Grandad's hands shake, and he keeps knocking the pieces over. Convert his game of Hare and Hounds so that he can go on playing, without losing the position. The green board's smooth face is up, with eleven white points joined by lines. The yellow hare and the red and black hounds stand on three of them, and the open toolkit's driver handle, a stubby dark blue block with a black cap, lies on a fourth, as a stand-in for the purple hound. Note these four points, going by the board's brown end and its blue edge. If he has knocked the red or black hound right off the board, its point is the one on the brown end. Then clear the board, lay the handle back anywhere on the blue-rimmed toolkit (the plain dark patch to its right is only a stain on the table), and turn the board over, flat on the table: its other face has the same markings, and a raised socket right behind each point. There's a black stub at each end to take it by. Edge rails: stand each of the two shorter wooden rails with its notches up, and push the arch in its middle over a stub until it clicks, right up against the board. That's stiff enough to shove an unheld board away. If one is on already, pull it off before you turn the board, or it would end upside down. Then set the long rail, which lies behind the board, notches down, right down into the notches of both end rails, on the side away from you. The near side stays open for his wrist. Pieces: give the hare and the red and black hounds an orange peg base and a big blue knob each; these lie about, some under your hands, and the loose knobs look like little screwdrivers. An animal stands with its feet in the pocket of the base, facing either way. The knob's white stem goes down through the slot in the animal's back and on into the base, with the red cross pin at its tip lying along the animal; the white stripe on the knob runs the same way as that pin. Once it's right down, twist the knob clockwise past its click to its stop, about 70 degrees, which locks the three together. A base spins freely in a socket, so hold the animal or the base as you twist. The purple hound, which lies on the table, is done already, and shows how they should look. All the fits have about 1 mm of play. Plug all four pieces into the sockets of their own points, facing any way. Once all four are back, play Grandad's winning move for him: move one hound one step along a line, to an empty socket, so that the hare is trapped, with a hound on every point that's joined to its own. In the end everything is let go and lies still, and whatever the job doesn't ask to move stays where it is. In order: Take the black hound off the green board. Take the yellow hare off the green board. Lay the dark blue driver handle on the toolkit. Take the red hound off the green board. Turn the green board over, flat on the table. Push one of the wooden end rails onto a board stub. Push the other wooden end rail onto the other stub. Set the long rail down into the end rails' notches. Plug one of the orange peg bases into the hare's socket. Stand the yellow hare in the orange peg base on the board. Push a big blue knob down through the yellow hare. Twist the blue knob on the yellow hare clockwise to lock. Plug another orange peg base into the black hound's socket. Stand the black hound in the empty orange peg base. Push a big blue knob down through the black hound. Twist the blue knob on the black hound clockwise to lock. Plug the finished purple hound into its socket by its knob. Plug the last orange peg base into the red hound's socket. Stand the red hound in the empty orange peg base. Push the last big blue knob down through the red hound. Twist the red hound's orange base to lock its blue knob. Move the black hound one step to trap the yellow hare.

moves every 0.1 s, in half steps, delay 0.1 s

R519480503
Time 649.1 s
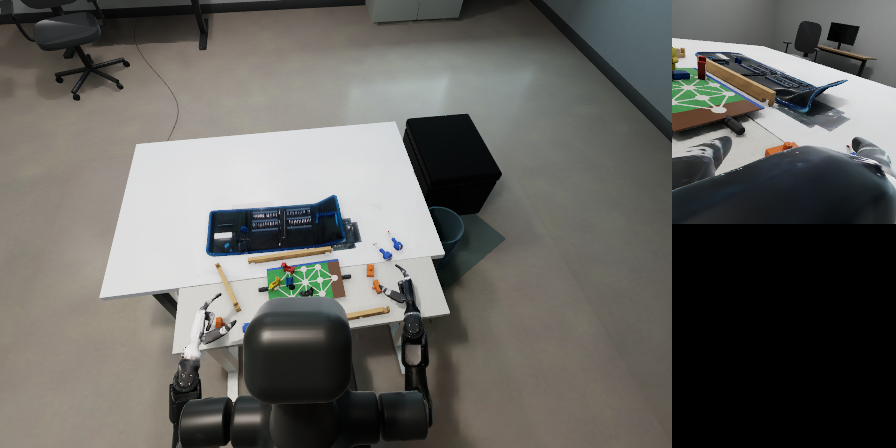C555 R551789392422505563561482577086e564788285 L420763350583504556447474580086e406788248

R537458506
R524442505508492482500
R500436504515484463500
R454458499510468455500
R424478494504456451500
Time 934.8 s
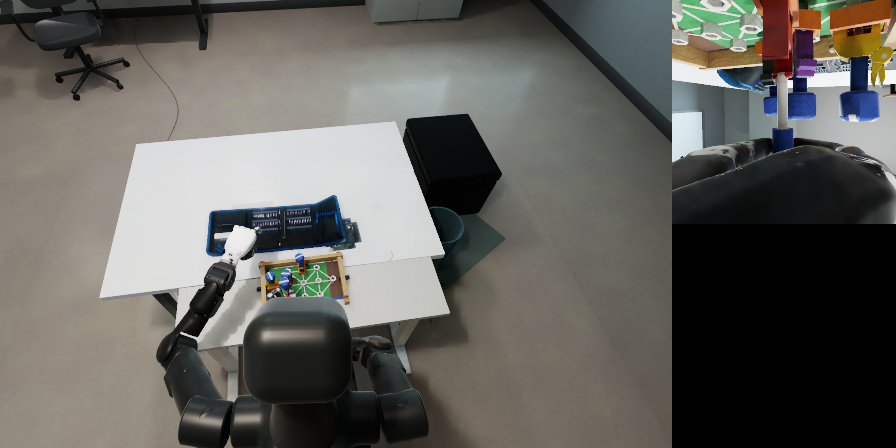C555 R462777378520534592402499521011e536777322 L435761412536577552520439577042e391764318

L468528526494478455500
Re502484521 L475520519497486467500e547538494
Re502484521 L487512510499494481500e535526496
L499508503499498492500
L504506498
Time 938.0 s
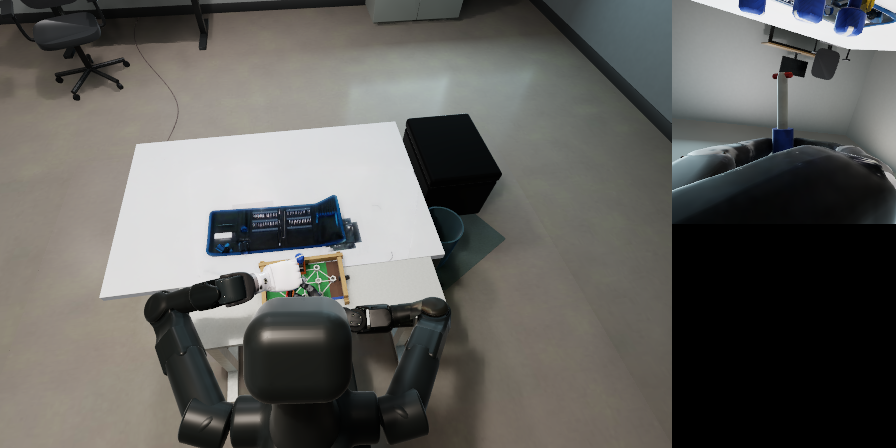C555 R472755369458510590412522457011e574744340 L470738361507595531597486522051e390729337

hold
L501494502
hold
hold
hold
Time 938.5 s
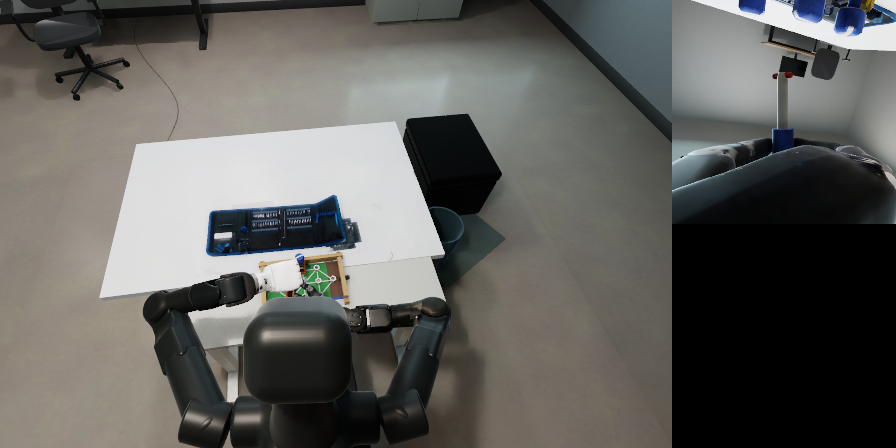C555 R472755369458510590412522457011e574744340 L470738362507595531597486521051e390729337

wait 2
L502516504
L502532510
L502542510
L503544507e490508491
L504532505e489496494
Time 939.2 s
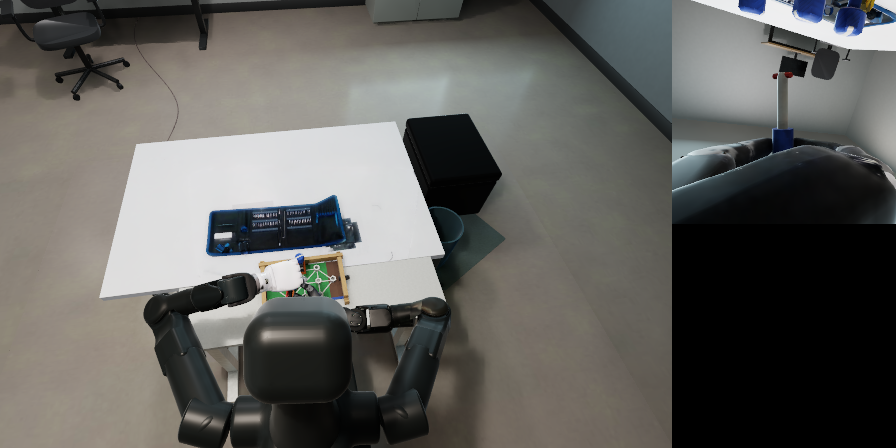C555 R472755369458510590413522457011e574744340 L471743363508595532596485521051e389732336

L496522506
L498508505
L498504501
hold
hold
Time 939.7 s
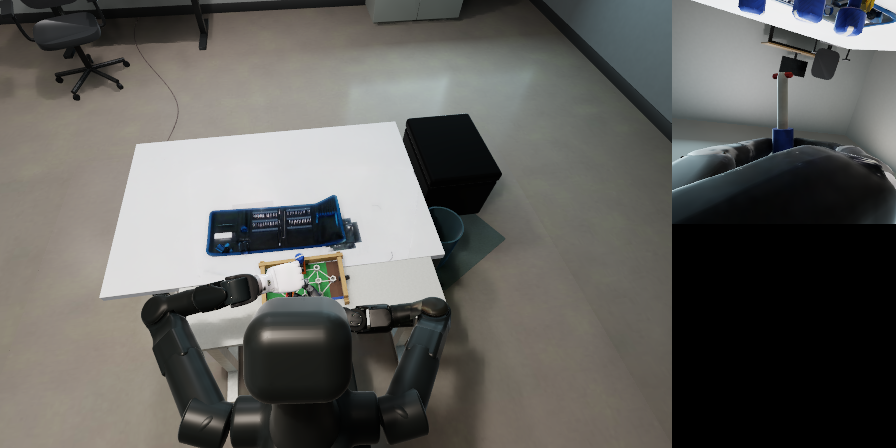C555 R472755369458510590413522457011e574744340 L471746364507595531597485521051e388731335

L500502500500498500468
L500502500500498500468
L500502500500500500485
L500502500500500500495
L500502500500500500495
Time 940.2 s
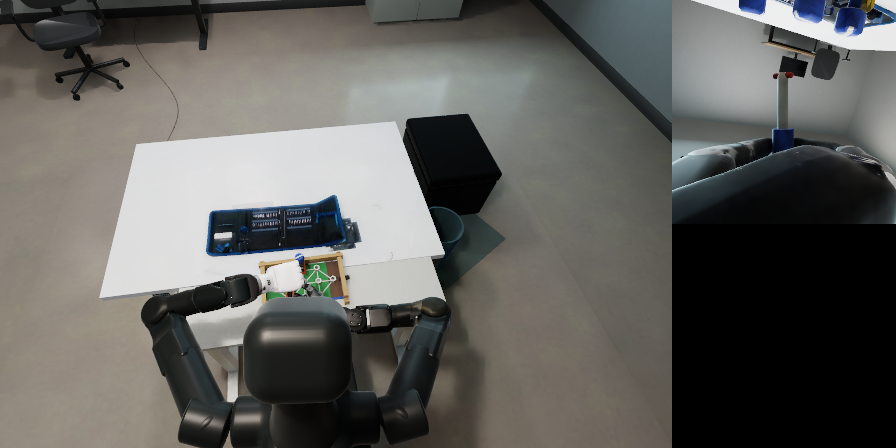C555 R472755369458510590413523457011e574744340 L471746365507595531596485522030e388732335

L500500500500500500495
L500500500500500500505
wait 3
R500500500500500500522
R500500500500500500522
R500500500500500500513
hold
hold
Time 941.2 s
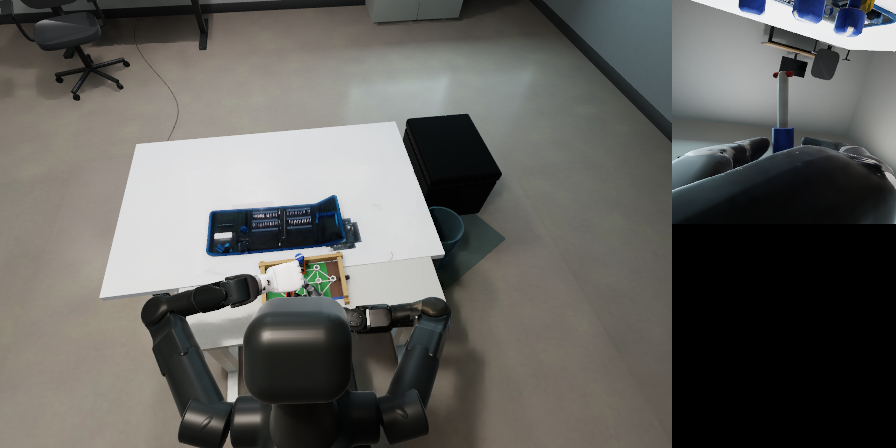C555 R472755369458510590413523457024e574744340 L471747365507595531596485523030e388732335

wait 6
R514498475 L491508515496490502500
R528496452 L484514528492482501500
R569504457482506509500 L470540547478468500500
R602516473462510518500 L457562559468456500500
R621526500448524521500 L460578551458454502500e505508502
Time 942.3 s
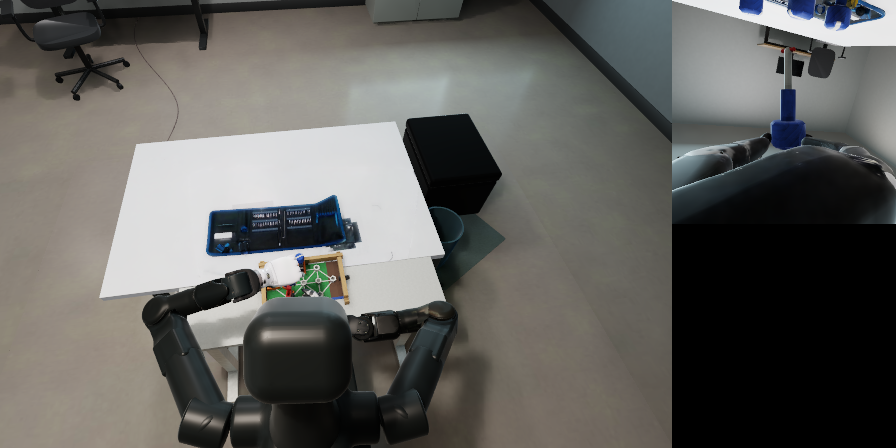C555 R478753361457514589412515455024e580745335 L467751371503597524592487538030e388733335

R622526513446532520500 L471578536453460502500e512502508
R626526517454536519500 L485566517468478502500
R635526523463538515500e581500402 L497554508487492501500
R641530527467540509500e576500395 L501532497
R639534523469540508500 L500518496
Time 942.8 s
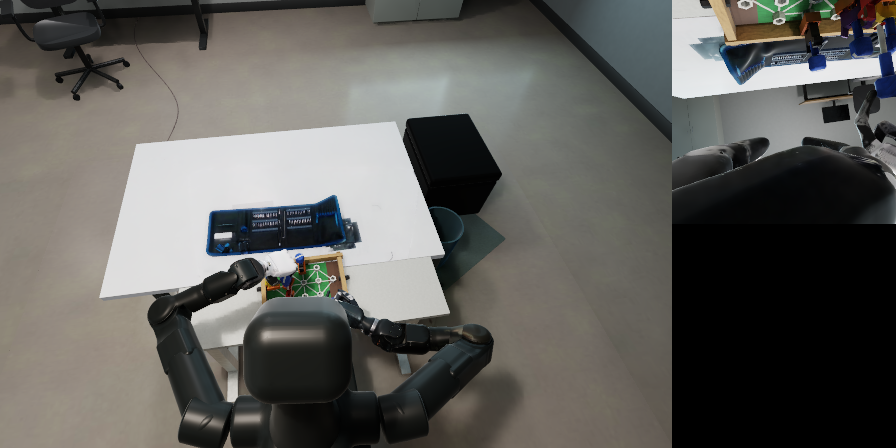C555 R506757365474542587403484479024e599743318 L462766378499600500581501559030e390736336

R637536522473540509500 L502504499
R635530524476540510500
R636530526477540512500e539488417
R637526528479540513500e530496416 Le494488500
R637536524479542517500 Le494488500
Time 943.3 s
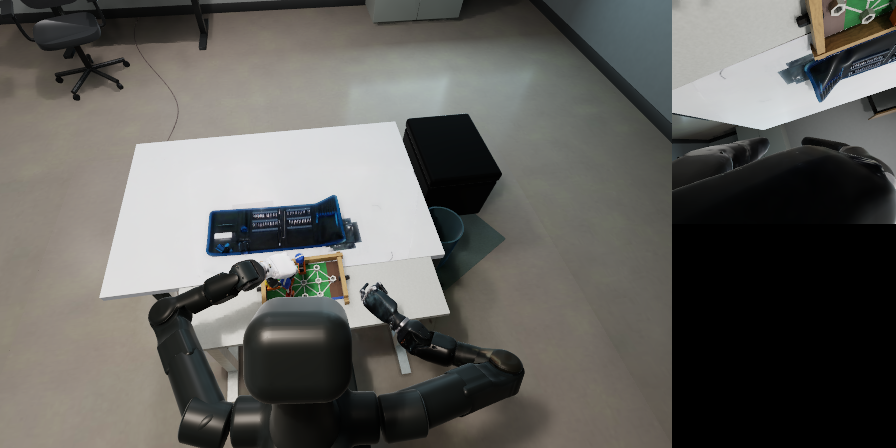C555 R537762372495558581405471515024e611738300 L462768377499600499581501559030e390737335

R635540523478542520500 L496498500
R634532525483542527500
R632526528486542529500e505518444
R634530525488544535500e498536442
R629536520490544543500
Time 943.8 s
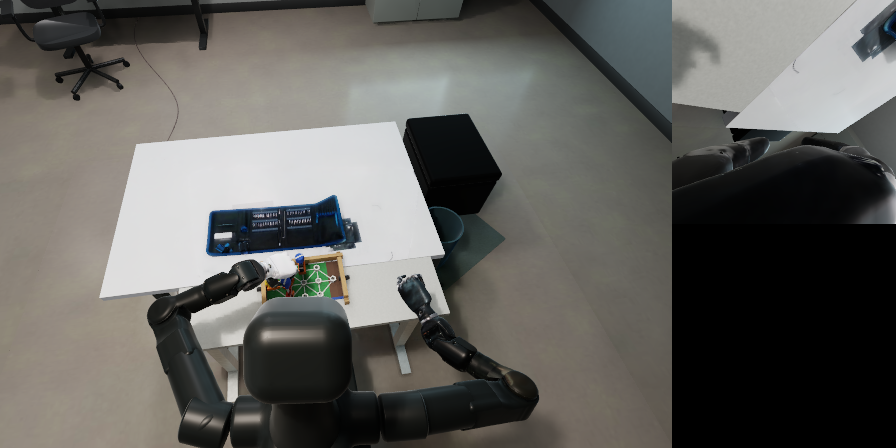C555 R568767380506570572426455550024e614739287 L462768377499600499581502559030e390736335

R617540517493542551500
R610532520497540551500
R587524516505538554500e463582468
R565520512510534556500e448600469
R544528501512532562500
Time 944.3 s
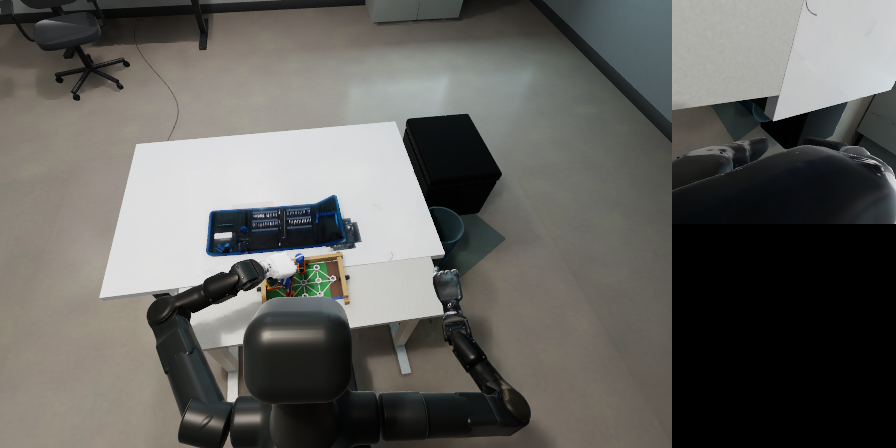C555 R593770386497570571471431567024e610750280 L462767377499600499581501559030e390736335

R537532500514530561500
R534520503520530559500e425592492
R536518505522530558500e416594500
R528524506523528562500
R526524506523526562500
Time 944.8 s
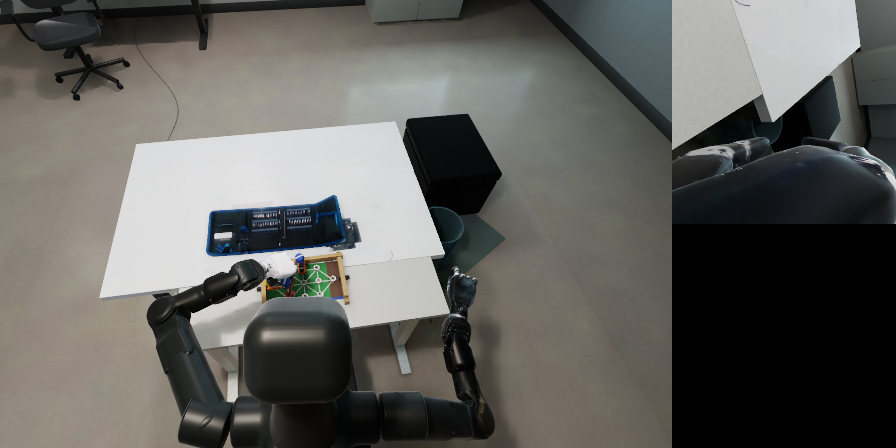C555 R604773387485553584525420555024e595770278 L462767377499600499581501559030e390736335

R518514508522520547500
R514508507517514532500e437542521
R504506505509506516500e457528516
R497508503501502508500
R494506502
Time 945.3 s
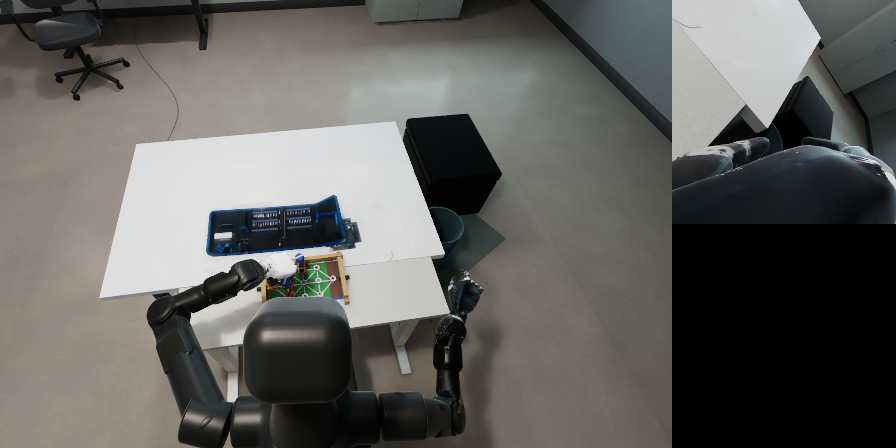C555 R608775388483535592555426538024e582780281 L462767377499600499581501559030e390736335

R496502502
hold
R500504500
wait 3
L497506499501492502500
L494510500502486504500
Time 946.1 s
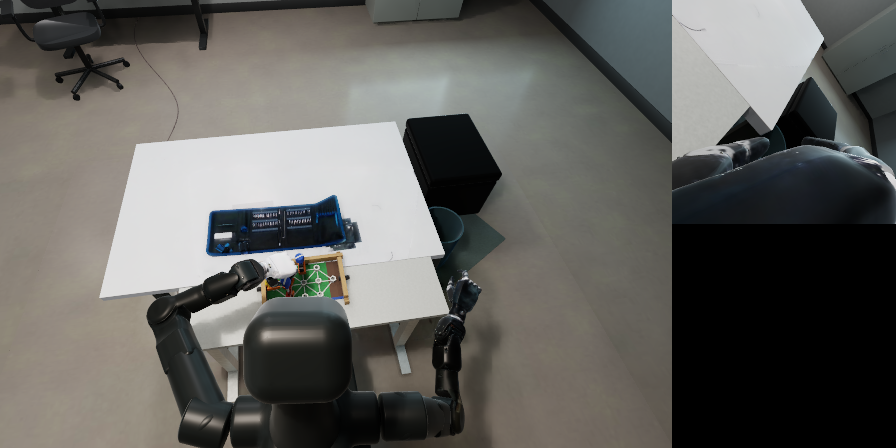C555 R607775389483536592555426539024e582780281 L462767378499600499580501560030e390736335

L495510498502492504500
L499512498
L500518500
L501520502
L503520501
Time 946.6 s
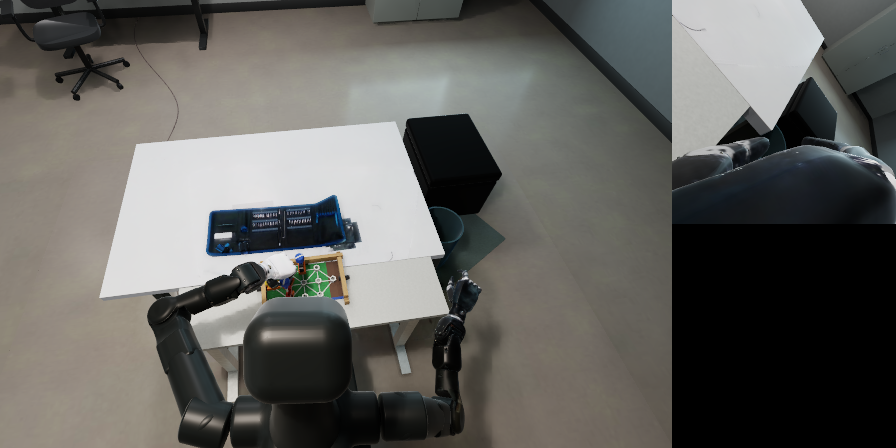C555 R607776389483536592555426539024e582780281 L461769378498600500577502564030e390736335

L503512501
L502506499
hold
hold
L497506499
L497510497
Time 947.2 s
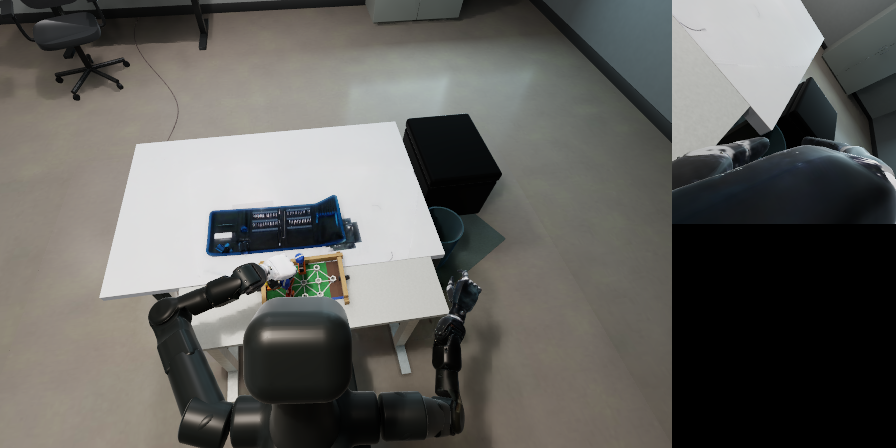C555 R607776389483536592555426539024e582780281 L461771378498600499577502564030e390738335

L497516497
L497518499
L497514499
L500514500
L503514503
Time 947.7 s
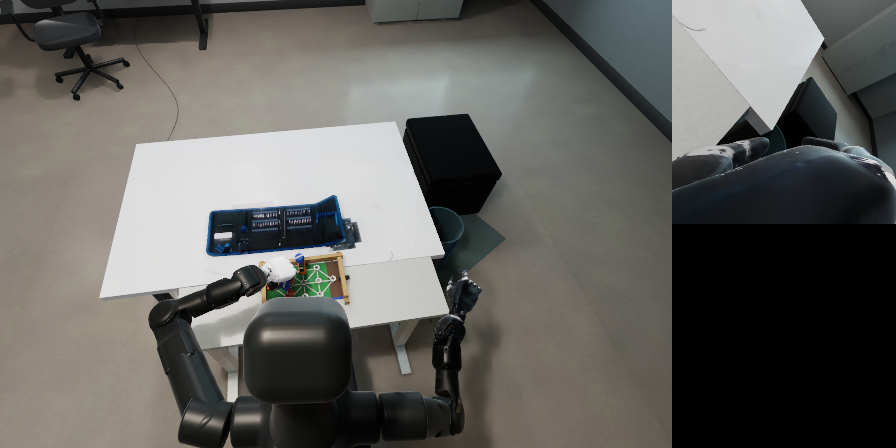C555 R607776389483536592555426539024e582780281 L461774378498600500577502564030e390739334

L503512501
L502506499e508514499
Le506512500
hold
hold
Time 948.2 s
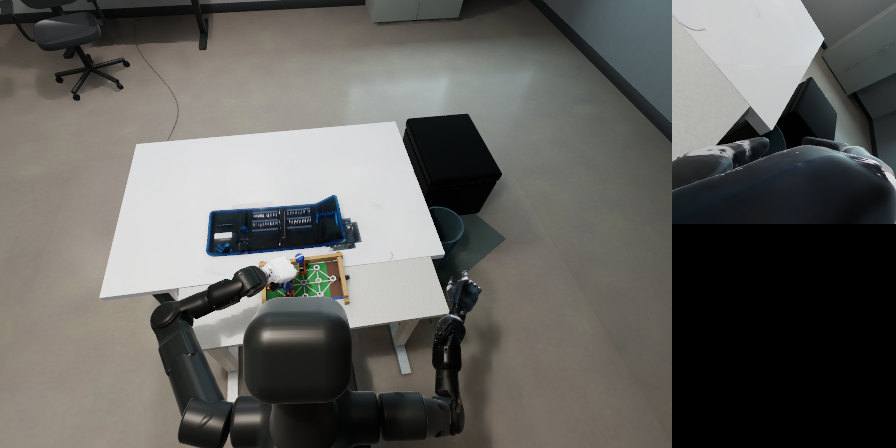C555 R607776389483536592555426539024e582780281 L461775378499600500577501564030e390741333

hold
hold
hold
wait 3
L502510499
L502518499
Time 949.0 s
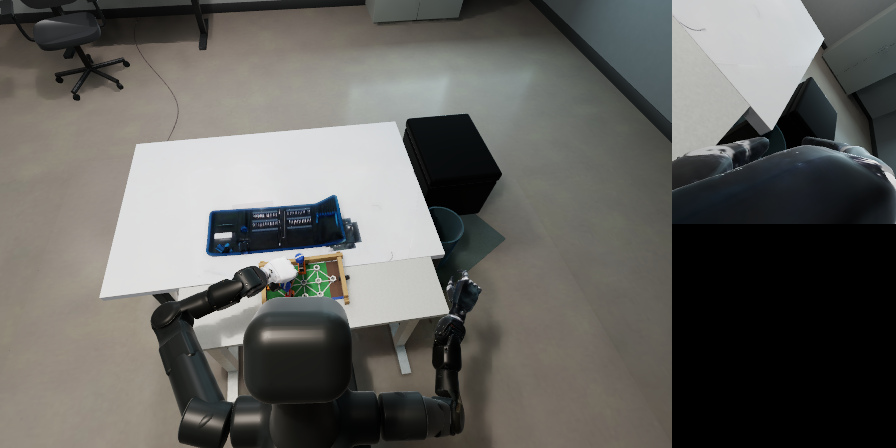C555 R607776389483536592555426539025e582780281 L461776378498600500577502564030e390742333

L503524497
L503524497
L501520497
L501516497
L500516500
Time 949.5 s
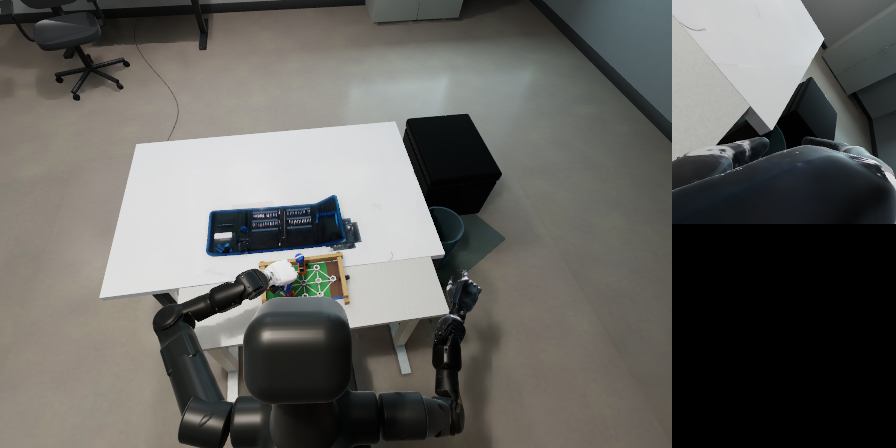C555 R607776389483536592555426539025e582780281 L461780378498600500577502564030e391744332

L500512500e507520495
L502514499501500502500e508522494
L502518499
L502514499
L500508500
